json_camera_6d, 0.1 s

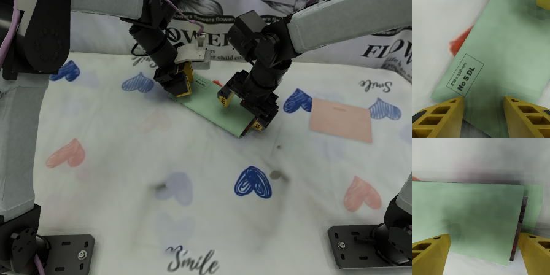R 83 -58 638, -21 44 87, 79 60 -11, 75. L -47 -136 691, 48 52 70, -9 83 -55, 42. Camera 520, 1 -56 -83
{"right": {"position": [0.083, -0.058, 0.638], "rotation": [0.577, -0.665, 0.474, 0.789, 0.604, -0.113], "gripper": 0.075}, "left": {"position": [-0.047, -0.136, 0.691], "rotation": [0.871, -0.207, -0.446, -0.086, 0.829, -0.553], "gripper": 0.042}}

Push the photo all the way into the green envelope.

{"right": {"position": [0.075, -0.064, 0.641], "rotation": [0.577, -0.666, 0.472, 0.785, 0.612, -0.097], "gripper": 0.075}, "left": {"position": [-0.051, -0.127, 0.697], "rotation": [0.887, -0.203, -0.415, -0.079, 0.818, -0.569], "gripper": 0.042}}
